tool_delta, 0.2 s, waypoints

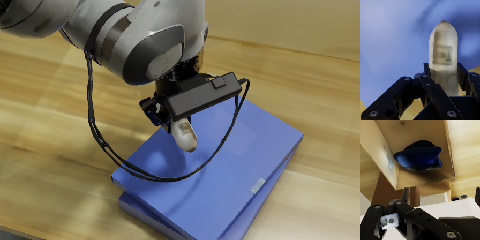R 444 578 215, 23 89 38, -84 -1 54, 87. L -6 824 614, 0 100 0, -88 0 -47, 38. Camera 954, 0 80 60, 100 0 0

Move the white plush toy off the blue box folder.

L476515502500500490462
